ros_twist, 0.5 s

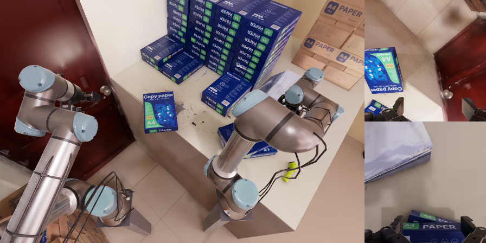R 438 -644 183, 0 0 -100, -94 -35 0, 88. L 368 366 431, 48 -1 -88, 0 100 -1, 88. Camera -190 -11 1082, 56 -4 -83, -5 -100 1

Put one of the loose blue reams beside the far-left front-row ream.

right_twist: {linear: {x: 0.000, y: -0.001, z: 0.000}, angular: {x: 0.00, y: 0.00, z: 0.00}}
right_gripper: {position: 0.088}
left_twist: {linear: {x: 0.045, y: -0.139, z: -0.217}, angular: {x: 0.59, y: 0.12, z: -0.38}}
left_gripper: {position: 0.088}
